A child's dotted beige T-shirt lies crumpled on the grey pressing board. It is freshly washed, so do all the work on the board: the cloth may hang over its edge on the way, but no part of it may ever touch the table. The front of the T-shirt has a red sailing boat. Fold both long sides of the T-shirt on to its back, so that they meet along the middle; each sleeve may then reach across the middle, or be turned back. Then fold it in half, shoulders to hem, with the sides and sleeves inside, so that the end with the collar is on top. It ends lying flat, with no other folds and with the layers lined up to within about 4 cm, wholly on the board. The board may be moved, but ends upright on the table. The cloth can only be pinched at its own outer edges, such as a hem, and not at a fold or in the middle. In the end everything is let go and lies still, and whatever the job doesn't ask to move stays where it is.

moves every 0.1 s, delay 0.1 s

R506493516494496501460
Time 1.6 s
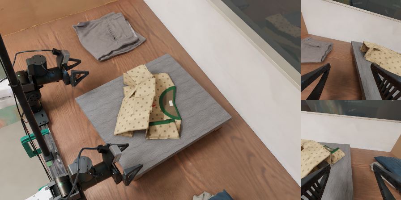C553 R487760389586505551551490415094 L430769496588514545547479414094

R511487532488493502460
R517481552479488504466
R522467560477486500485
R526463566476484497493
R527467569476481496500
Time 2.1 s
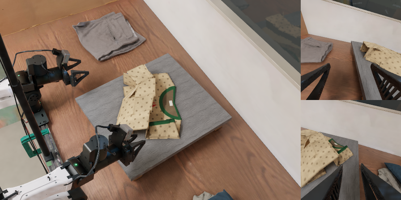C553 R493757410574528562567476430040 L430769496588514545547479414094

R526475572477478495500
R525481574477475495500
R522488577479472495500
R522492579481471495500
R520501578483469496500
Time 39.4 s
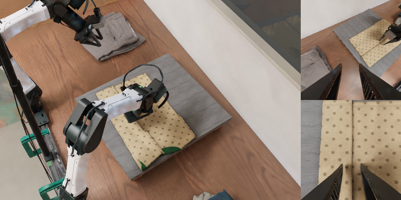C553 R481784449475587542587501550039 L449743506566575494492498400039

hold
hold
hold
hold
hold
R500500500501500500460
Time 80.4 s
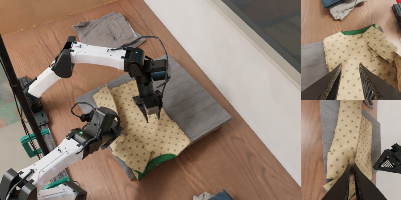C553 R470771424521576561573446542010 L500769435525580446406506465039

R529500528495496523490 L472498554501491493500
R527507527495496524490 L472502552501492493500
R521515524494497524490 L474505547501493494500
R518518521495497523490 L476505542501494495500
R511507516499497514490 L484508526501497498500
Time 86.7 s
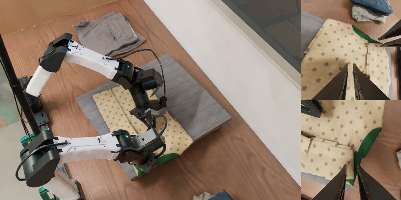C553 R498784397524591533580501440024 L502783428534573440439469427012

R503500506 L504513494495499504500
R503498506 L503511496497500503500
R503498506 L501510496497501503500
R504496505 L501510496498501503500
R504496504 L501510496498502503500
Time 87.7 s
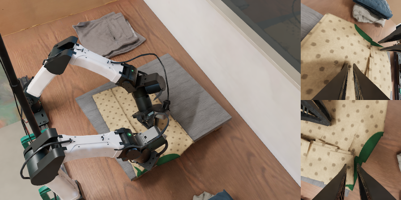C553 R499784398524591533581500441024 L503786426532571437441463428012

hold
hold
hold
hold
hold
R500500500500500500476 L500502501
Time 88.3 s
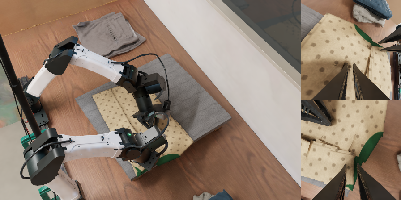C553 R499784398524591533581500441024 L503786426532571437441463428012

R500500500500500500476 L500504501
R500500500500500500489 L500504501
R500500500500499500489 L500504501
R500500500500500500489 L500503501
L500503501
L500503501
L499503501
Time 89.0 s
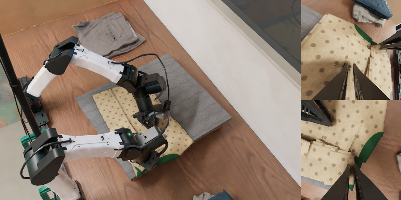C553 R499784398524591533581500441012 L503787426532571437441463428012

L499503501
L498503501
L498503501
L498503500
L498503500
L498503500
L498503501
L498502501
L498502501
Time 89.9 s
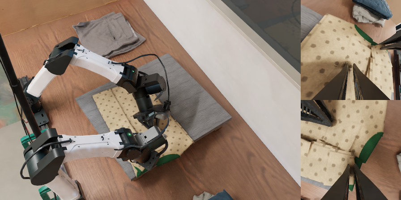C553 R499784398524591533581500441012 L503787426532571437440463429012

L499502501
L499502501
L499502501
L499502501
R499495500504500493490 L499502501
R499490499509500485490 L499502501
R495487498512500480490 L499502501
R490489496513499481490
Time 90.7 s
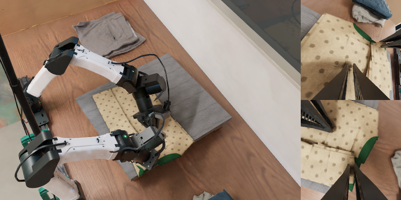C553 R500780399538584540580492441012 L503787426532571437440463429012

R490493497513499482490
R490496497514499482490
R491497497514499482490
R491497497514499483490
R491497497513499483490
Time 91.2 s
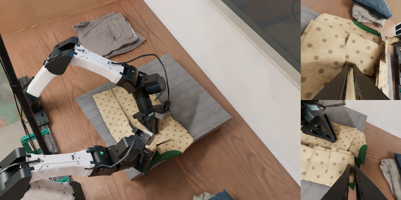C553 R500774399561558554576478438011 L503787426532571437440463429012

R491495497514499483490
R491491497514499483490
R492488498514499484490
R493485499514499484490
R494485498515499484490
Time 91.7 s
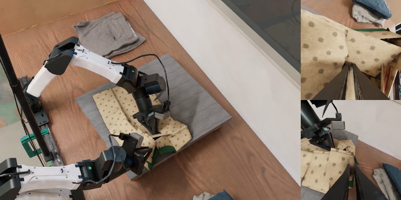C553 R499766399574525563568467434011 L503787426532571437440463429012

R494494497510499491490
R494507497505499499490
R496509497502500502490
R496508497
R497509497
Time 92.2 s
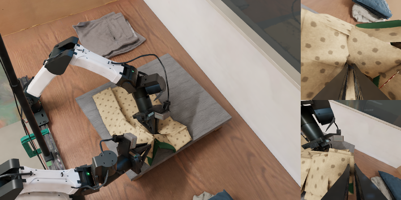C553 R498762399575511565565465432011 L503787426532571437440463429012

R497510497
R498507497
R498504498
R499502499
hold
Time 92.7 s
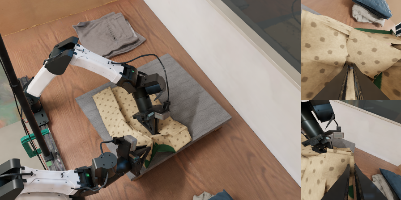C553 R498764398575513565565467431011 L503787426532571437440463429012

hold
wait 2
R499492500501500499490
R499485500502500497490
R499478500503500496490
R501474500503500495490
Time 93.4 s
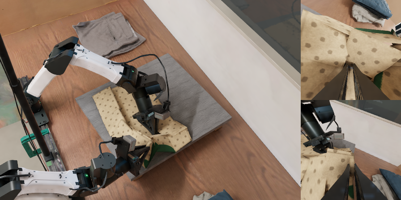C553 R497763398575512565565467431011 L503787426532571437440463429012

R501470500503500494490
R502464501504500493490
R503468502503500494490
R503475502502500495490
R503482501502500497490
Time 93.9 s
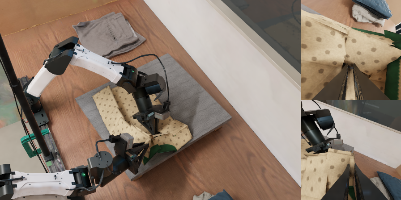C553 R496757398575507565563466430011 L503787426532571437440463429012

R503483501501500497490
R503483501501500497490
R503483501501500497490
R502486501501500497490
R501493501
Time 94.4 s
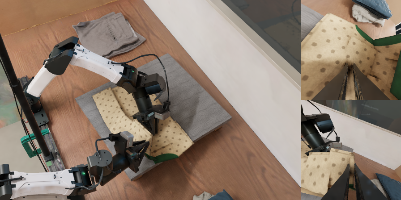C553 R497754398576505565563466430011 L503787426532571437440463429012

R501498500
hold
hold
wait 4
L498483507501500499528
L496465515502501498528
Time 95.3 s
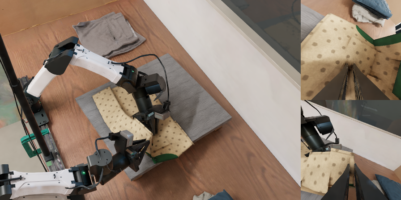C553 R497753398576504565563466430011 L502786426531571436440462429025

R504499503495500508490 L508458529513508490514
R509499505490500516490 L526453542521515478500
R512494506488500518490 L545456549527524468500
R513495507486500517490 L548467549530529466500
R514500507485499519490 L542484542529530471500
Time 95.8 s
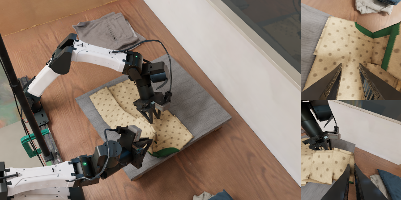C553 R500753399571529564570474433011 L506780441528583452428485432039

R514501508484499519490 L535494536527528475500
R515501509484499519490 L525489523518521480500
R514503509484499519490 L518480512510514484500
R515505509484499519490 L514472505503508487500
R516506509484499519490 L514469502500505488500
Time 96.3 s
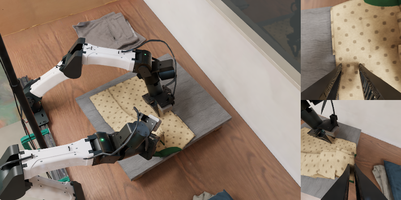C553 R506754402554565554577487438011 L512786449529589465414508451039

R517509509483498519490 L512470501499503490500
R517510509483498519490 L512470500498502490500
R516510510483497519490 L510475500498502492500
R515511510484497520490 L505481499498501495500
R511509507489497512490 L504483497498501495500
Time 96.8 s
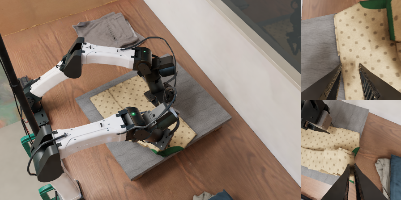C553 R512756405528588537580500439011 L515782451534588465413514452039

R506507505494498505490 L501489496498501497500
R498506502496497501490 L500491497
R497505502497497501490 L499492498
R496507502497497501490 L499492499
R496507502497497501490 L499494499
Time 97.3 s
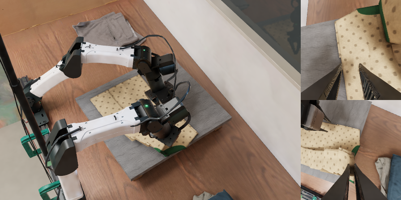C553 R515757406525590535580501439011 L515780450535586463413515453039

R497507501497498502490 L499497500
R498506500498499502490
R499504500 L499504500
L499505500
L499505500
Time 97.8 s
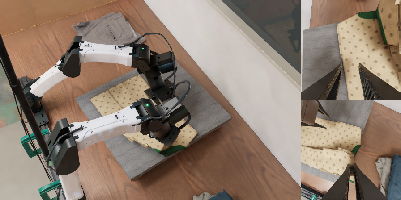C553 R514758407524591533581501441011 L515778450536586463413516453039

L499504500
L499503500
L499503500
L500503500
hold
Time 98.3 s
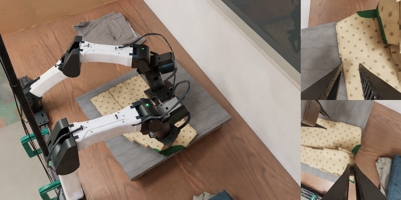C553 R514758407524591533581501441011 L515779450535586463413516453039

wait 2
L505503501500492500500
L510506502500485500500
L510510504500478502500
L509508506500475503500
L509507504501474503500
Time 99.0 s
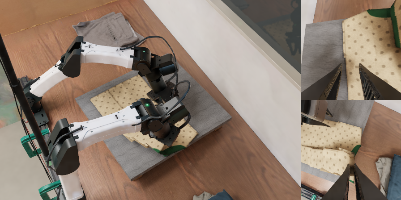C553 R514758407524591533581501441011 L519782452542585469422516440039

L510505503501474502500
L506509503501480502500
L502515503501485503500
R496506498500500499490 L499514504501490503500
R491511495501500498490 L499508502501494502500
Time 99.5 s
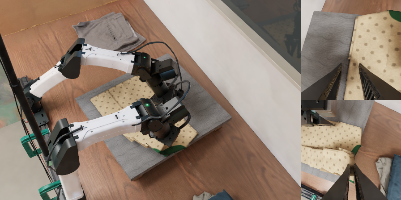C553 R514759407524591533581500441011 L522785452547586478435516425039

R487516493 L499505500501496501500
R485514492502500497490 L499504500501497501500
R486513492503500496490 L498504499501497501500
R485514491503500496490 L499503499
R486515492503500495490 L499501499
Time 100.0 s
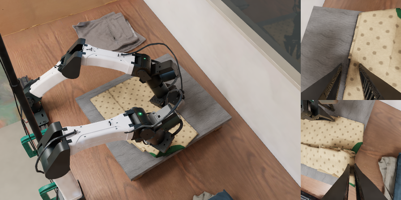C553 R509765404528589535581498441011 L522787453546586479437515424039

R486516493503500495490
R486517492504500495490
R486517492504500495490
R485517493505499495490
R485517493505499494490
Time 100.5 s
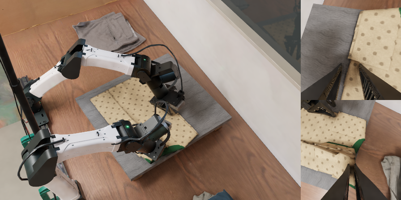C553 R505772402536584540580493441011 L522787453546586480438516423039

R489512494504499496490
R494506495
R498502497
R499502497
R499502498
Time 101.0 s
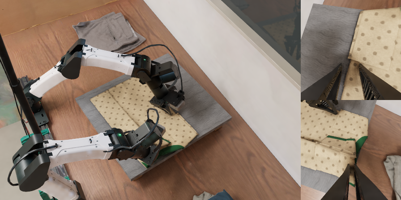C553 R502774401539582542581492441011 L522787453546586480438516423039

R499502497
R499501498
hold
hold
hold
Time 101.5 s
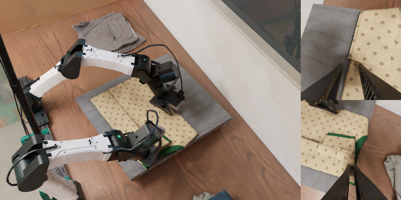C553 R502775401539581543581492441011 L522787453546586480438516423039

hold
hold
hold
hold
hold
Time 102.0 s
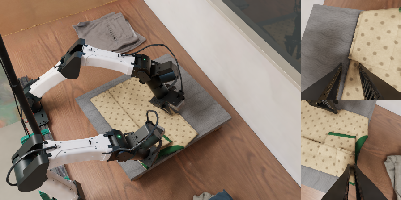C553 R502775401539581543581492441011 L522787453547586480438516423039

hold
R503505501497501505490 L496496504500507500500
R505510503494501510490 L493491508500514500500
R508514504491501514490 L490494512500520500500
R513510506491500513490 L493496516500523497500
R514508506491500512490 L499495515500517496500
R514509506491500511490 L501495510500512496500
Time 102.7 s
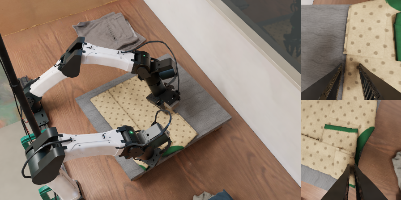C553 R502781401522591534581503441011 L517787455540587472424514436039

R511505506493500506490 L502496503499507497500
R509501505496500502490 L503496501499504498500
R506497505 L503496502499502499500
R506497504 L503496503
R505498504 L505497503
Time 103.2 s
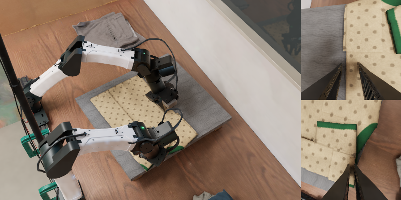C553 R504783401517594530581505441011 L517786455540587470421515441039

R505498504 L503500503
R504498504 L501504503
R502499502 L500506502
L500506500
L500505500
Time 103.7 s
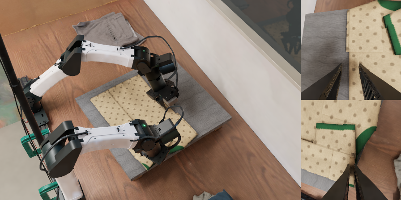C553 R505783402517594529581504442011 L518784456541586469421516441039

L500506500
L500507500
L500507500
L500507500
L500505500
